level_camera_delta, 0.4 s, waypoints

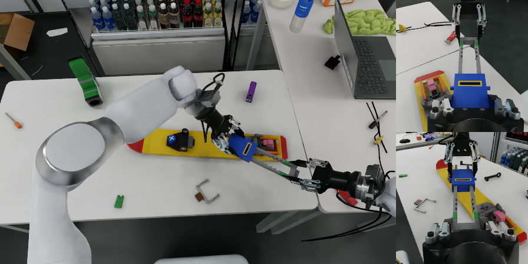R 271 764 275, -75 52 41, 48 0 88, 48. L 135 767 348, 63 70 -34, -47 0 -88, 60. Camera 896, 0 88 47, 100 0 0

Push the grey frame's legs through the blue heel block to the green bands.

R463499518500499501486 L499500501500500500486
